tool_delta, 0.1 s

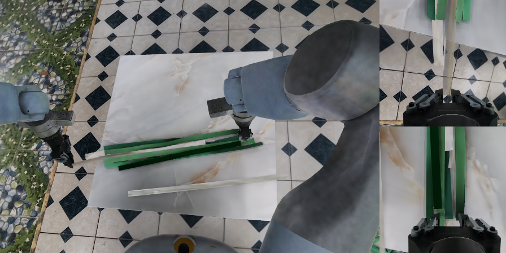R 34 853 328, 1 100 1, -10 -1 100, 36. L -558 871 263, -9 94 -32, 12 -31 -94, 17. Camera 869, -15 91 39, 99 16 0

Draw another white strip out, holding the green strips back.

R500499502500500500501 L493500501500500500496
